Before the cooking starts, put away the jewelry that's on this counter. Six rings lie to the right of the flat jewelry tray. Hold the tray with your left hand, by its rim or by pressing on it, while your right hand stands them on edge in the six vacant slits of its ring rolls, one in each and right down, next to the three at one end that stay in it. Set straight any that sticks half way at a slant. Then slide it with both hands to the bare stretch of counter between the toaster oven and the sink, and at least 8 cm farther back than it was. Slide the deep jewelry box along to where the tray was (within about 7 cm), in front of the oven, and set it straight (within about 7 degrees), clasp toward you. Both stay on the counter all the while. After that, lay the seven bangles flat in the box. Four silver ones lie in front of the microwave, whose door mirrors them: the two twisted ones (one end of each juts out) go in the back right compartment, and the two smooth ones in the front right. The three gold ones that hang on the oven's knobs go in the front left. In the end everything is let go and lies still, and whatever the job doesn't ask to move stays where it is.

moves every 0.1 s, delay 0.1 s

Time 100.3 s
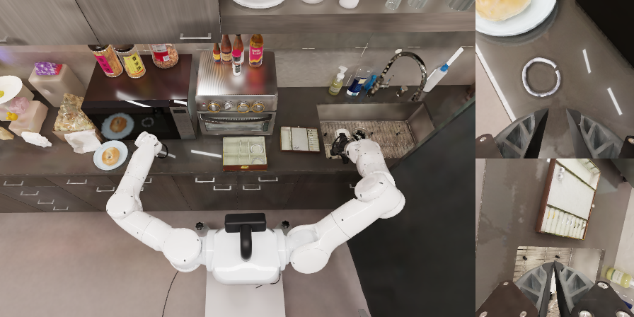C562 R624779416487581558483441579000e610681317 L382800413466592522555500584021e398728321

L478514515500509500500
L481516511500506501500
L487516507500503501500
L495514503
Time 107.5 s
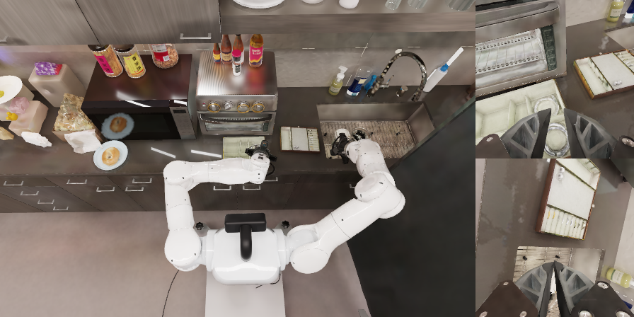C562 R624779416487581558483441579000e610681317 L534766410515560579595513473014e446727353

L503460540529496511500
L502463546527497511500e524479502
L501467545524497510500e522483501
L501470542522497509500
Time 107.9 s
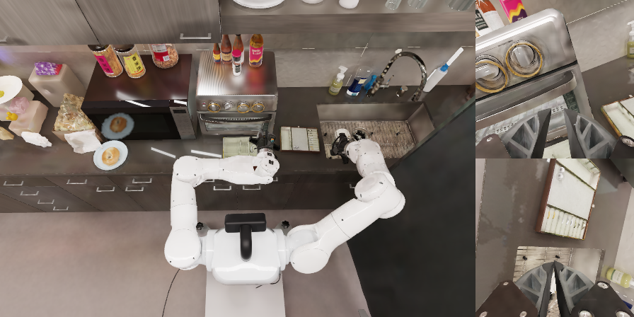C562 R624779416487581558483441579000e610681317 L534750427504525597592536487014e455721355

L502481528515498506500
L501488517509498504500
L502494508504499502500
L502497502
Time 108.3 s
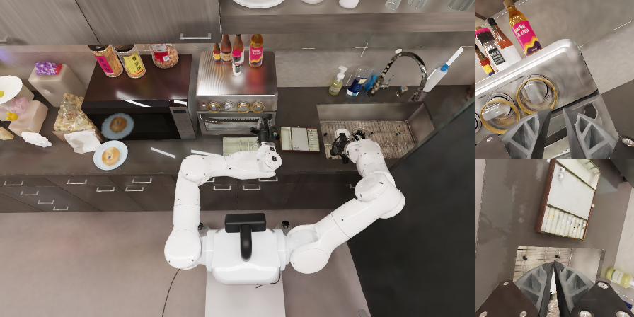C562 R624779416487581558483441579000e610681317 L534743437499506600589545498014e461719355

L502498500
L502498500
hold
hold
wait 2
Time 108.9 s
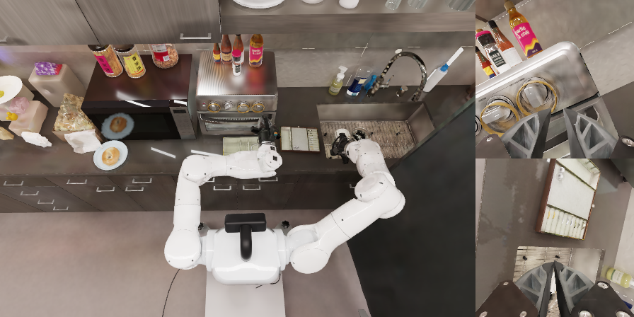C562 R624779416487581558483441579000e610681317 L535742438499505600589546499014e462719355

hold
L500502510
L500504519
L498504520
L499503517
L500502514
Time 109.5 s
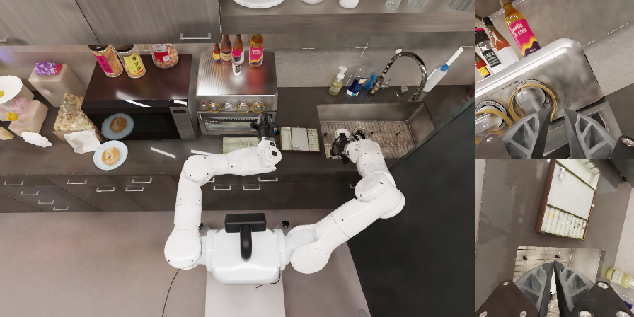C562 R624779416487581558483441579000e610681317 L535743444499505600589546498014e463719355

L499502511
L500502507
L500502504
L500502502500501500486
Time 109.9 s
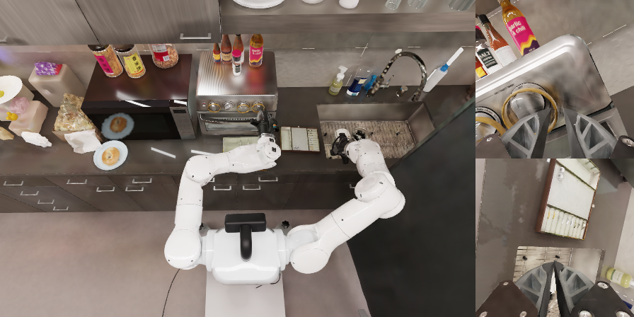C562 R624779416487581558483441579000e610681317 L534743448499505600589546499014e465720355

L500502500500501500486
L499502500
hold
hold
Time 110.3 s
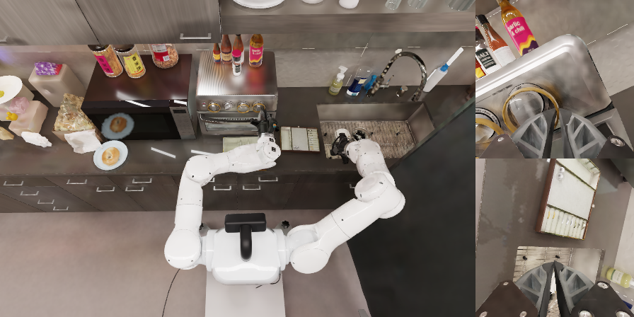C562 R624779416487581558483441579000e610681317 L535743449500505600589546498003e464720355

hold
L500500498
L500498496
L499497481
L499496468
L494503464491503496497
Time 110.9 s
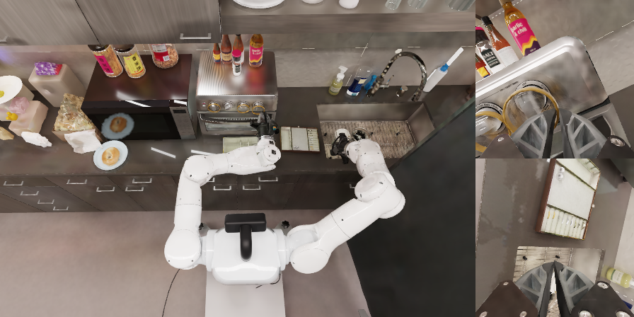C562 R624779416487581558483441579000e610681317 L534743445499505600589546498003e463719355

L486509465483505493497
L475512470476506489497
L471518471470507487497e441504491
L468519477470502486497e451509490
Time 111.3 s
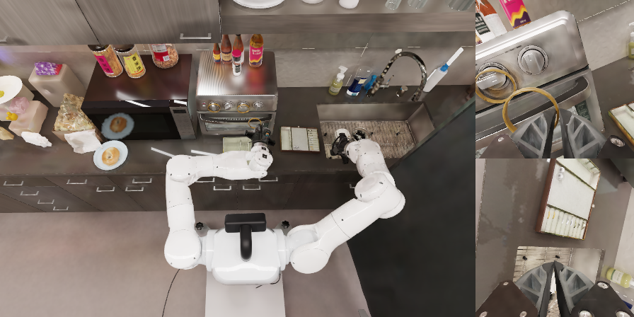C562 R624779416487581558483441579000e610681317 L528750428510534594592532479003e447718354

L470524480471497486497
L473527484472491487497
L473528488473486488497
L474530492473482489497
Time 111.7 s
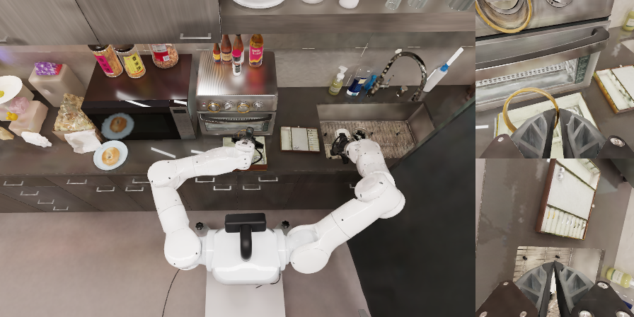C562 R624779416487581558483441579000e610681317 L517762419514568572598502478003e433722350

L474532495473479490497
L475533496474476490497
L477533495474475491497e503500501
L479534495474476491497e504500501
